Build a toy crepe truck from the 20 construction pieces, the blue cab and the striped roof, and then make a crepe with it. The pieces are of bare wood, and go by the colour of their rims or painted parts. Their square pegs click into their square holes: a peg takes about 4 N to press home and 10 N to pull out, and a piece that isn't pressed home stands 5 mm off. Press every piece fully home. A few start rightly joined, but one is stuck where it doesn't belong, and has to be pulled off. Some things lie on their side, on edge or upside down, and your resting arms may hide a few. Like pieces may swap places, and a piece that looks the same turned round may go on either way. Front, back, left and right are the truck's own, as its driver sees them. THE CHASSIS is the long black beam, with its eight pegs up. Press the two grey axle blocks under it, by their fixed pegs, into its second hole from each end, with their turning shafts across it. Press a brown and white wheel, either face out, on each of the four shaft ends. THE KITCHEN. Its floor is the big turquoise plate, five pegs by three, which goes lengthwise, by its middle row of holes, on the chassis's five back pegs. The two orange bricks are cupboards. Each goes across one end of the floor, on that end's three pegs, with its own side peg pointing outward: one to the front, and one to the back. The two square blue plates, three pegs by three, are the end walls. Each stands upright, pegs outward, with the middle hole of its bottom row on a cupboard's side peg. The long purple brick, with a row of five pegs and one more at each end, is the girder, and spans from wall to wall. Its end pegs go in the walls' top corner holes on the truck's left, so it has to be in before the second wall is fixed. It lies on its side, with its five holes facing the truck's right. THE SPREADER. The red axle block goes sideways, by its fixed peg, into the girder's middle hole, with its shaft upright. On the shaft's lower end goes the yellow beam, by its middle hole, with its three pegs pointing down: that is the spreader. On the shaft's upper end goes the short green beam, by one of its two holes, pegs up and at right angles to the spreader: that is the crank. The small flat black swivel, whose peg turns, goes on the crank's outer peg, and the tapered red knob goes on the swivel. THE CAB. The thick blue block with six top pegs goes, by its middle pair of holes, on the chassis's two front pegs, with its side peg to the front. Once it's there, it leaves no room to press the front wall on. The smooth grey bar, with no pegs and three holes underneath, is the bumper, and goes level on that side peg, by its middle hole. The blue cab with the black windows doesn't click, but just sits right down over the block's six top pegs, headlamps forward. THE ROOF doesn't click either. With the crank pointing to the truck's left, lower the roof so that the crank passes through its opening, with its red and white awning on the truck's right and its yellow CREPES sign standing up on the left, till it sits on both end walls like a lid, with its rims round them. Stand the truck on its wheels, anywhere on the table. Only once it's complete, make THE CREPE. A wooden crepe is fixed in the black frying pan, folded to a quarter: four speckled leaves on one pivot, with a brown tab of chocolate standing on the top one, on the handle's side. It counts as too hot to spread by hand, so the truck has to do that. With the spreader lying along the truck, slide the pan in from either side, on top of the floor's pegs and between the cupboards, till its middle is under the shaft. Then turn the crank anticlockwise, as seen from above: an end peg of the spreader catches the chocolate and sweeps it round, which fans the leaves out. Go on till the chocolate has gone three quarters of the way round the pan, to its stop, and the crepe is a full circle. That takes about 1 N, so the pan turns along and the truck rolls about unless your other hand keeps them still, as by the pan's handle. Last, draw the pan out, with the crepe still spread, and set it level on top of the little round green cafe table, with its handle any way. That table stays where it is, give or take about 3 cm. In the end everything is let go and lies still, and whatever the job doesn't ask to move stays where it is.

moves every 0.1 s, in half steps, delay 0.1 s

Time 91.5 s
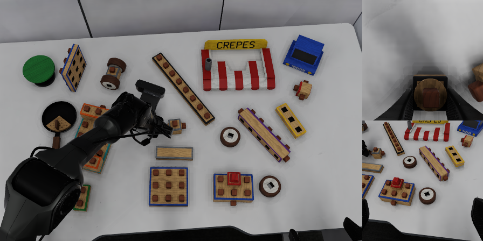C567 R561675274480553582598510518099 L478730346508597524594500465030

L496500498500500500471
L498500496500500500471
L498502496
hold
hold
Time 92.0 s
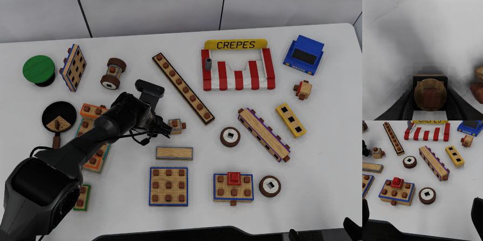C567 R561675274480553582598510518099 L478730346509597524594500465030

hold
L500484498
L500468498
L491446489
L485428483500498500490
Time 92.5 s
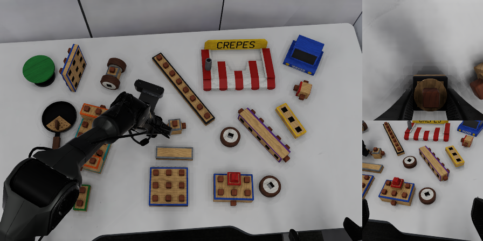C567 R561675274480553582598510518099 L477727345508597523594501465030

L470432466500496500490
L457444451498494502490
L455460449496494502490
L451468445498492502490
L449470443500492500490
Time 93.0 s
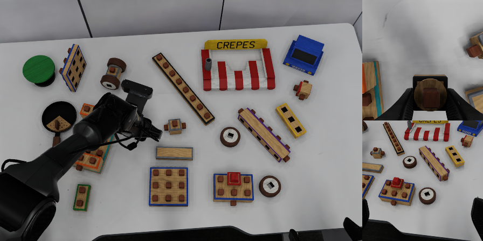C567 R561675274480553582598510518099 L468715335506597522595501467030

L451474445500492500490
L451472449504490498490
L449472449506488496490
L451476453506488496490
L449478453508486496490
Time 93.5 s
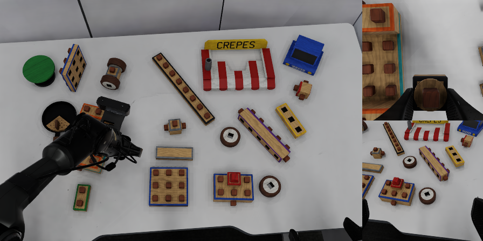C567 R561675274480553582598510518099 L458711323505597523596501473030

L447480453510486495490
L449482455510486495490
L451490453510484495490
L449498449510484495490
L455500455508486495490
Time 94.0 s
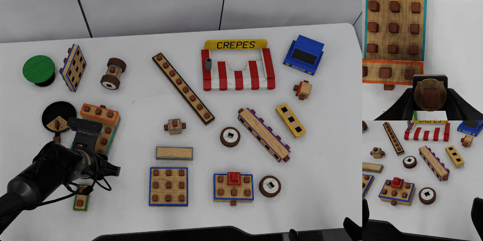C567 R561675274480553582598510518099 L447709311505596528598500482030

L460516463504486496490
L468528472500486498490
L473532476498488500490
L481526483498490500490
L488522493500492500490
